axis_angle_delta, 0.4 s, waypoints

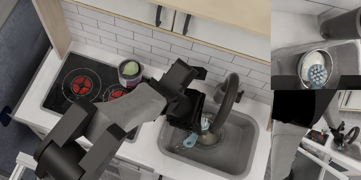R 392 -250 -3, 22 -57 -79, -12 -82 56, 18. Camera 109 -189 842, 37 14 -92, 35 -94 0

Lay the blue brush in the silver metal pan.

position: 1.1 -0.5 0.6; rotation: -0.13 -0.97 0.22 2.7; gripper: 1.1
